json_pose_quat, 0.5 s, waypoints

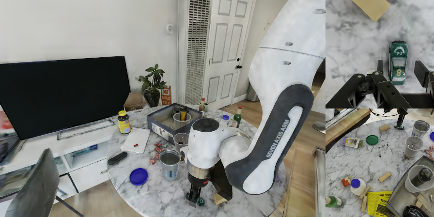R 392 325 21, 1 0 -100, -35 94 0, 51. Camera 246 619 567, 66 -61 -44, -69 -72 -3
{"arm": {"position": [0.392, 0.325, 0.021], "rotation": [0.005, -0.176, 0.984, 0.000], "gripper": 0.051}}

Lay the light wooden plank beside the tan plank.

{"arm": {"position": [0.330, 0.255, 0.060], "rotation": [0.000, 0.131, 0.991, -0.003], "gripper": 0.088}}
